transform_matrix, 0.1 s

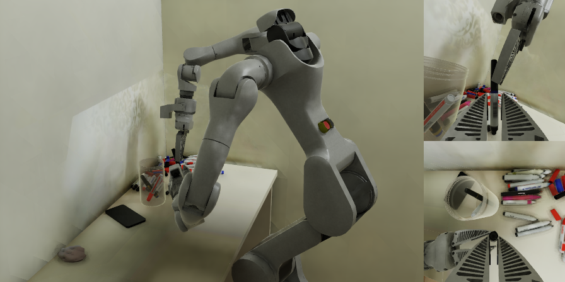R 475 -64 158, -5 26 -96, 43 -87 -26, 15. L 455 -47 114, 69 -73 0, -69 -65 31, 28. Base. Camera -741 1300 894, 57 -74 -34, -79 -61 0
right matrix: 0.904 0.425 -0.049 0.475 0.423 -0.868 0.259 -0.064 0.067 -0.255 -0.965 0.158; gripper: 0.015
left matrix: 0.222 -0.692 0.687 0.455 0.211 -0.654 -0.726 -0.047 0.952 0.306 0.001 0.114; gripper: 0.028
base: 0.000 0.000 0.000

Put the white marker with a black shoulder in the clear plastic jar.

right matrix: 0.903 0.426 -0.050 0.478 0.423 -0.868 0.260 -0.065 0.067 -0.256 -0.964 0.163; gripper: 0.000
left matrix: 0.218 -0.694 0.686 0.452 0.210 -0.653 -0.727 -0.045 0.953 0.303 0.004 0.115; gripper: 0.030
